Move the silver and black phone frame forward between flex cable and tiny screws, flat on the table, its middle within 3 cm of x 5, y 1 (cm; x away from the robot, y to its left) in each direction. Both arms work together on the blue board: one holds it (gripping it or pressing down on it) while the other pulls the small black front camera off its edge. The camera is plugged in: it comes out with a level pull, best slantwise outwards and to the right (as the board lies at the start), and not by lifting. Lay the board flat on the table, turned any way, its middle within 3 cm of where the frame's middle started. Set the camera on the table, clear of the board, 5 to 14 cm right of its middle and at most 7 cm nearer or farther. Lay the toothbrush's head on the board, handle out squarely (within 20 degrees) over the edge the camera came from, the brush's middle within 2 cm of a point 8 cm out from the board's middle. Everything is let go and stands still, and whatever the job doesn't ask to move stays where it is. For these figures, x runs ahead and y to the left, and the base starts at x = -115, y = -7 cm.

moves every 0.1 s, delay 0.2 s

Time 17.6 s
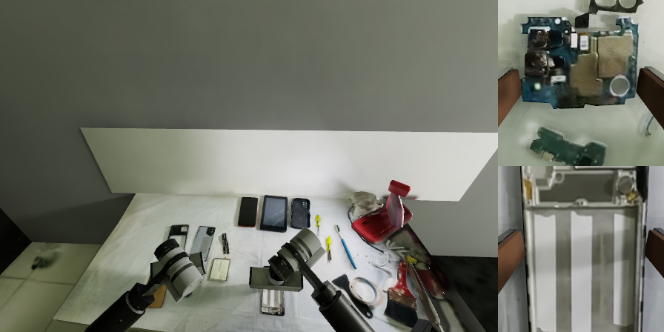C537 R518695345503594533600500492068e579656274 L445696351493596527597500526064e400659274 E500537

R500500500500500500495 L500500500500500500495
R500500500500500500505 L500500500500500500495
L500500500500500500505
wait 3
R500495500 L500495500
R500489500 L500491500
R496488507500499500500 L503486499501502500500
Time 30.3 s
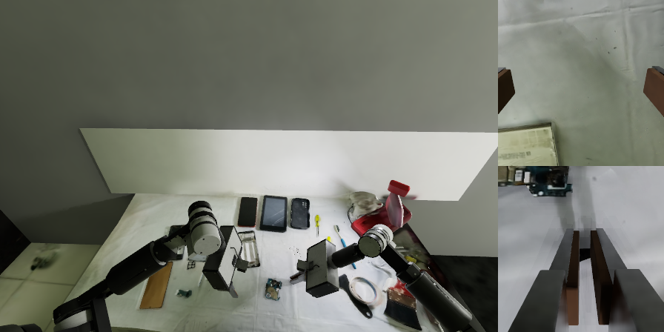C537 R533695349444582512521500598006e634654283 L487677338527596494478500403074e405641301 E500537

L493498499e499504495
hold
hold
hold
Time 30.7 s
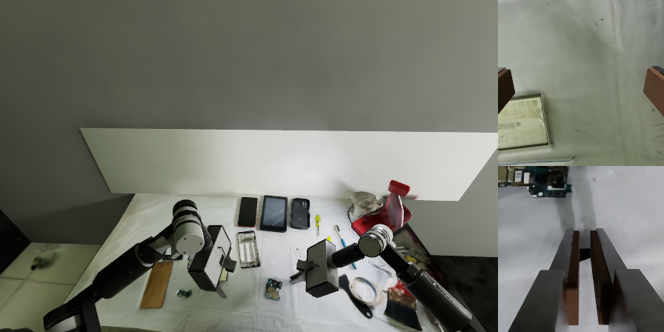C537 R533695349444582512521500598006e634654283 L483676338527596494478500402074e402643300 E500537

R500500500500500500509
R500500500500500500509
hold
hold
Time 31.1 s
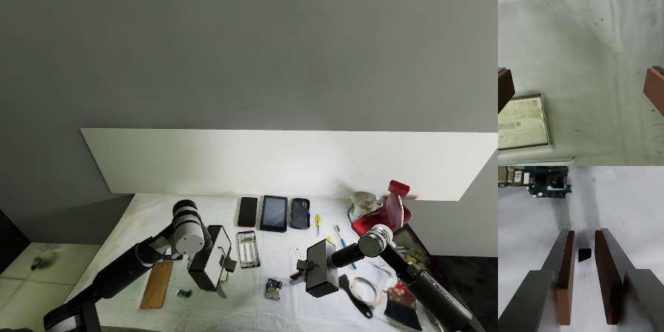C537 R533695349444582512521500598014e634654283 L483676338527596494478500402074e402643300 E500537

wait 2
R500494500
R500489500
R501478501
R501469501
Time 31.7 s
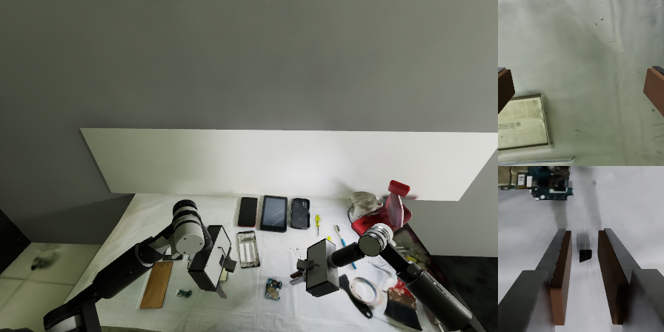C537 R533692349444582512521500598014e634653285 L483676338527596494478500402074e402643300 E500537

R511473507499507499500
R521479512498514498500
R532489518497521497505
R540496523496526497505
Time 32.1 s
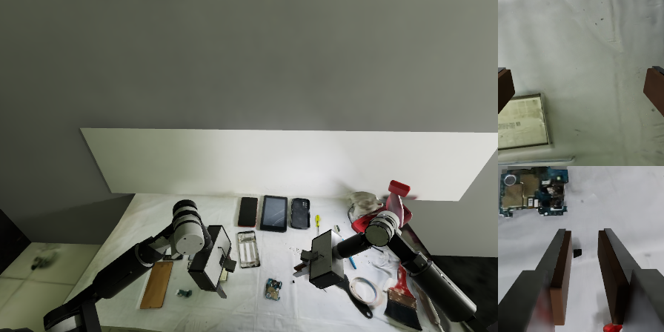C537 R538682352447583516532501595014e636652287 L483676338527596494478500402074e402643300 E500537

R548499525496530496506
R553499527496533495500
R554498528495533496506
R554498528495533496500
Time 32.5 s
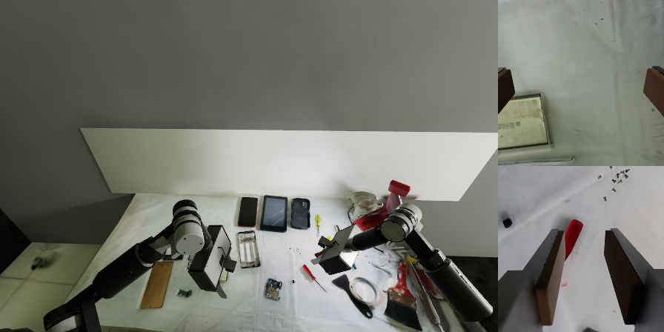C537 R558681363464588532571503571023e639651286 L483676338527596494478500402074e402643300 E500537

R550498526496531496505
R545498524497528496500e491497509
R535499519497522497500e490497509
R526499515497518498500
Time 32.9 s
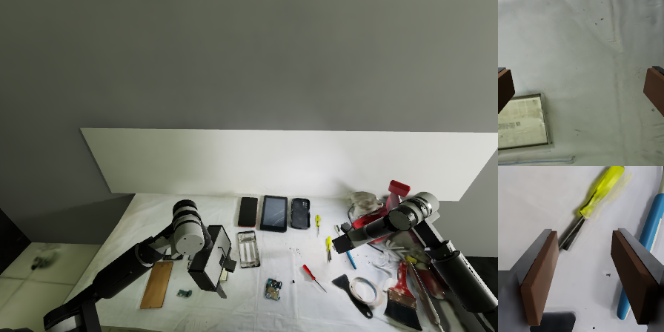C537 R580680375487592538595501530031e639649289 L483676338527596494478500402074e402643300 E500537

R518499510498512498500
R511499506499507499500
R505499503500503500500
hold
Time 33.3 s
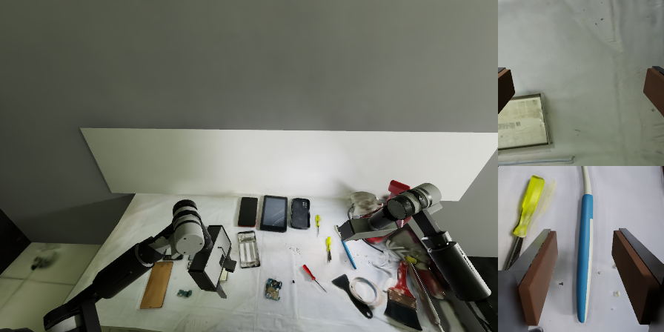C537 R589680379496593537599499511031e637648291 L483676338527596494478500402074e402643300 E500537

hold
hold
R500506500
R499511501
R498520502500500500495
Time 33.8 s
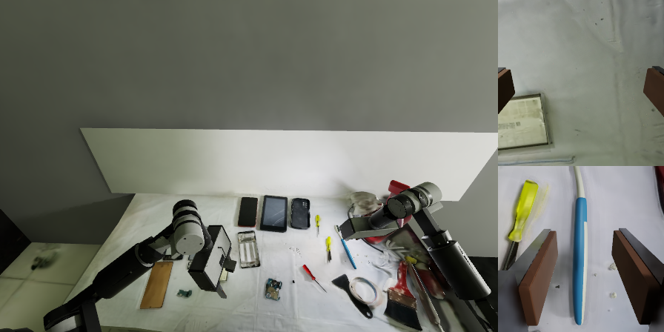C537 R589681380496593537599500511031e637649291 L483676338527596494478500402074e402643300 E500537

R498527502500499500495
R499525500
R499521499
R500515499
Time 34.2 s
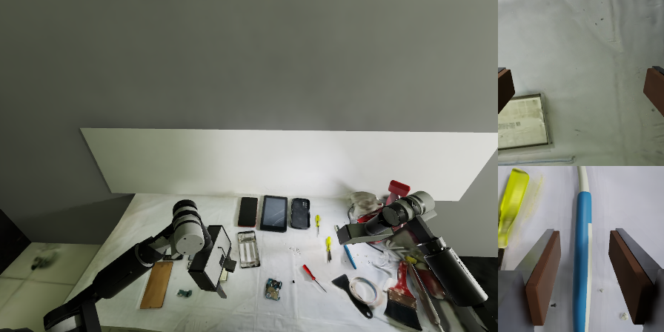C537 R588690381496593537599500512027e636650288 L483676338527596494478500402074e402643300 E500537

R500509499
R500504500
hold
hold
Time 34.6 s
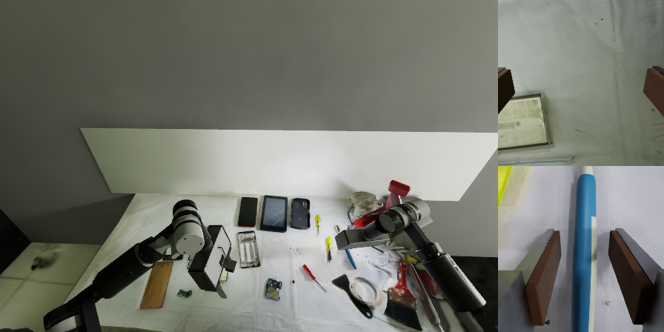C537 R588695380496593537599500512027e636652286 L483676338527596494478500402074e402643300 E500537

hold
R500500500500500500480
R500500500500500500480
R500500500500500500494
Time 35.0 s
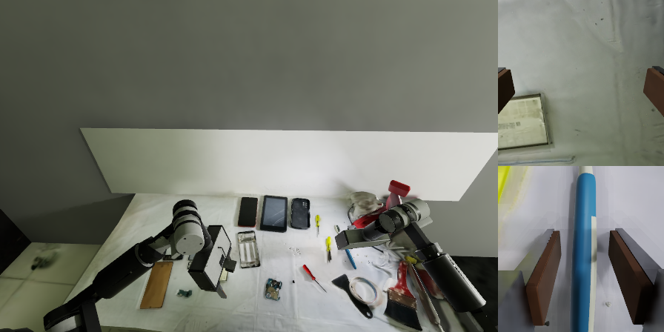C537 R588695380496593537599500512013e636652286 L483676338527596494478500402074e402643300 E500537

hold
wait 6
R500494500
R500488500
R498476500
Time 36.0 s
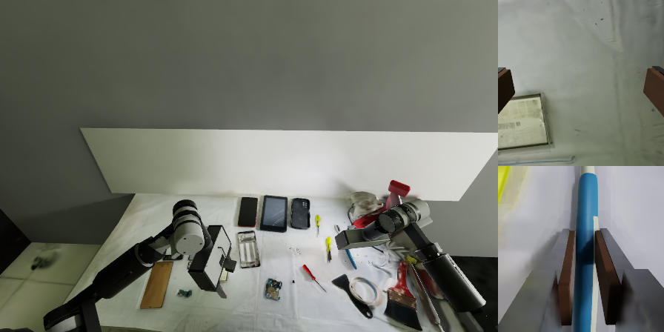C537 R588694380496593537599500512010e636651287 L483676338527596494478500402074e402643300 E500537

R497467498
R487474491501492501500
R478485484501483501500
R469495475500476500500
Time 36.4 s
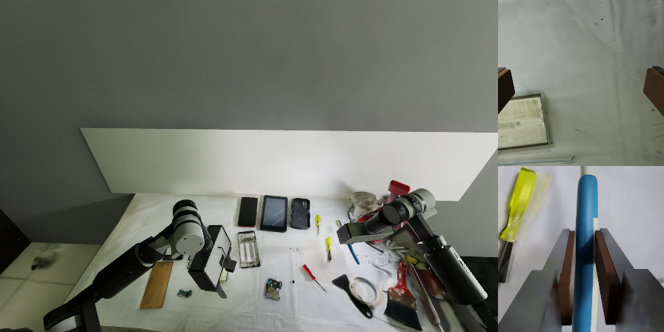C537 R585683378493593537598500517010e637650289 L483676338527596494478500402074e402643300 E500537

R462500469501471500500
R457502465501469501500
R455502463500467501500
R455501463501467501500
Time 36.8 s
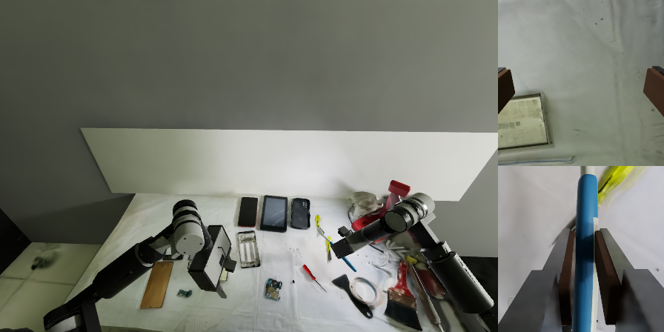C537 R569683365478592532582500557010e638650288 L483676338527596494478500402074e402643300 E500537

R455501463501467501500
R457502465500469500500
R459501468501471500500e483501506
R467502474501476501500e485502504
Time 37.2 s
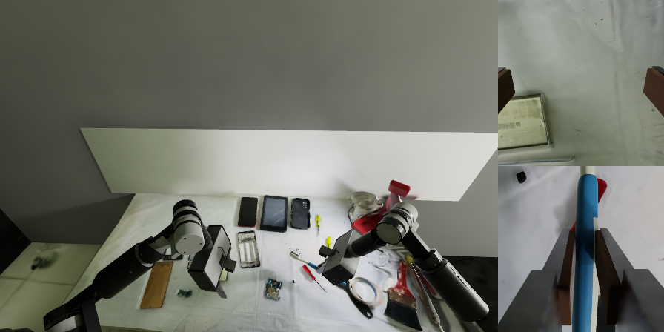C537 R550683349464592517545500589010e636651288 L483676338527596494478500402074e402643300 E500537

R475504479500480501500
R486513488500489500500
R493522495500497500504
R497520497
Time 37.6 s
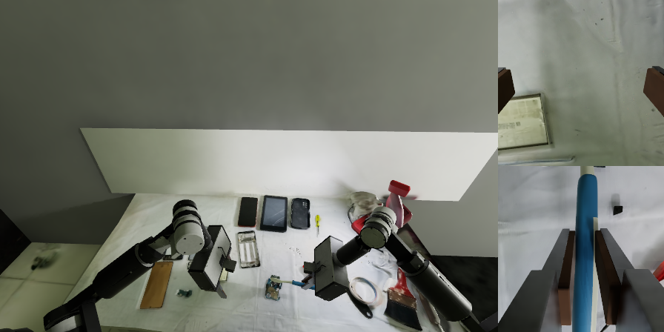C537 R539686340460591508517499598010e632652289 L483676338527596494478500402074e402643300 E500537

R500515499
R500510500
R500507499
R500503500
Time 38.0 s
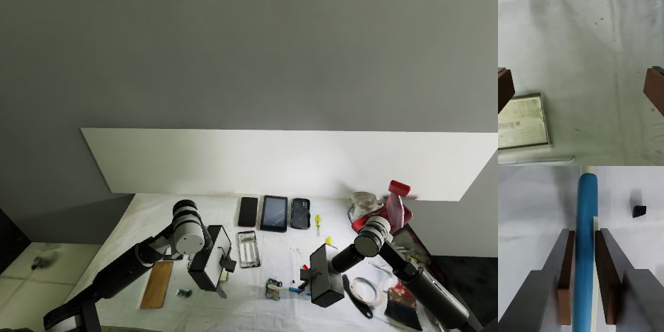C537 R538693339460591507516500599010e632653286 L483676338527596494478500402074e402643300 E500537

hold
hold
hold
R500500500500500500518
R500500500500500500518
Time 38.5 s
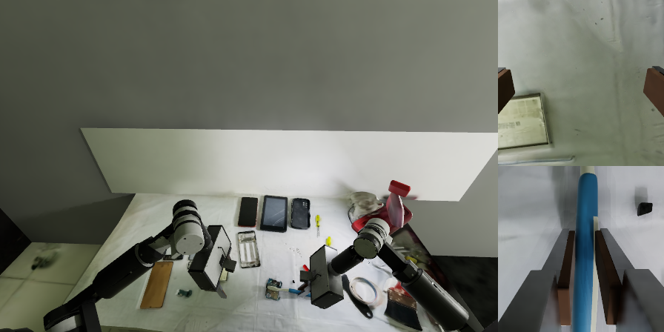C537 R538694339460591507516500599010e632653286 L483676338527596494478500402074e402643300 E500537

R500500500500500500507
hold
hold
hold
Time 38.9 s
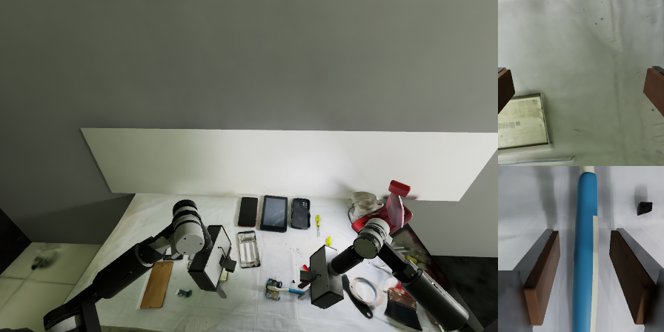C537 R538694339460591507516500599028e632653286 L483676338527596494478500402074e402643300 E500537

R500495500
R500490500
R500480500500500500505
R500473500500500500505
R499464501500500500523
R499458501500501500521
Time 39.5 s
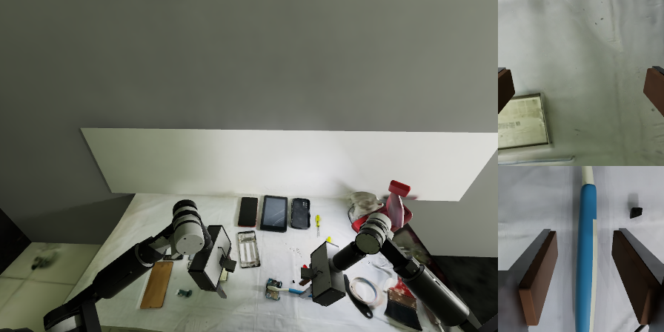C537 R539687339460592507516500599032e631651290 L483676338527596494478500402074e402643300 E500537

R499461502501500500521
R499465501501500500515
R499476501500500500510
R499486501500500501505
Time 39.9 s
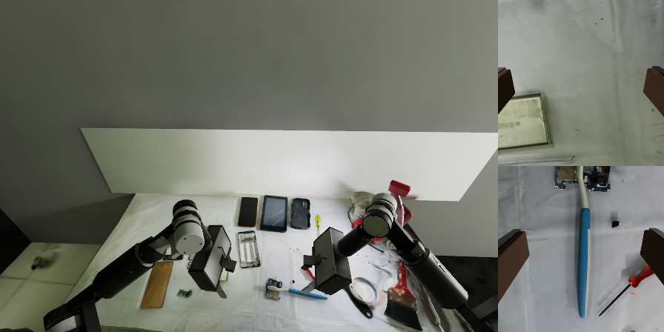C537 R539670339461592507517500599068e629648296 L483676338527596494478500402074e402643300 E500537

R500493500
hold
hold
hold
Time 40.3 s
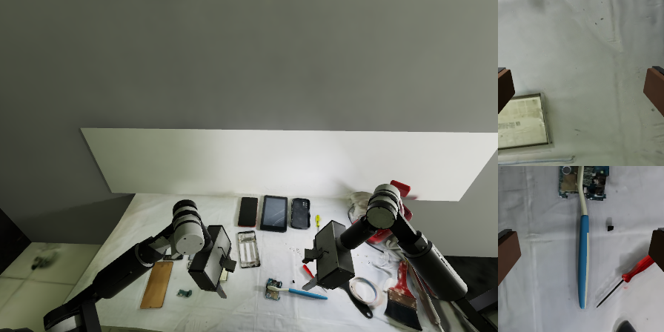C537 R538667339460591507517500599073e627646298 L483676338527596494478500402074e402643300 E500537

hold
hold
hold
hold
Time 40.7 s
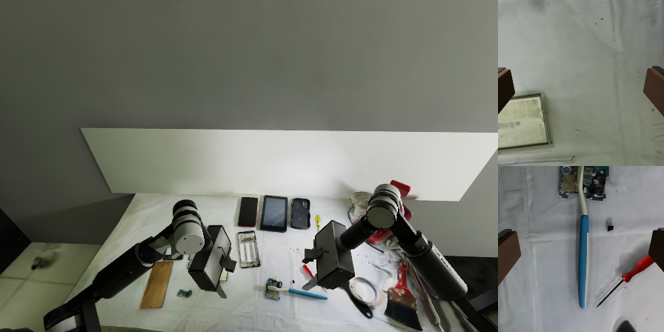C537 R538667339460591507517500599073e628646298 L483676338527596494478500402074e402643300 E500537

hold
hold
hold
hold
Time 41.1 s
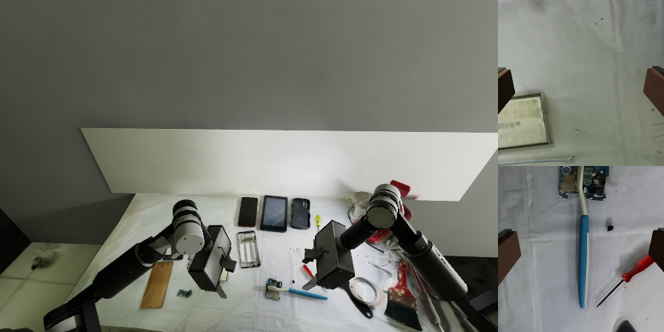C537 R538667339460591507517500599073e628646298 L483676338527596494478500402074e402643300 E500537

hold
hold
hold
hold
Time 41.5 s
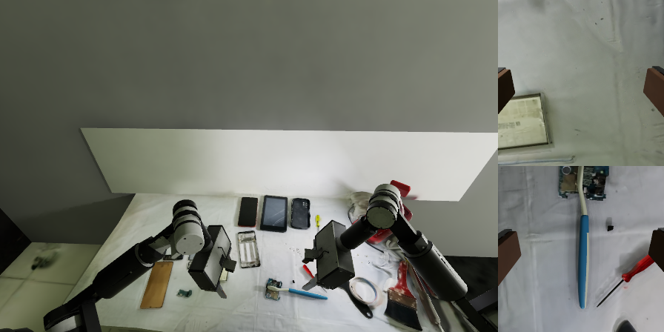C537 R538667339460591507517500599073e628646298 L483676338527596494478500402074e402643300 E500537

done
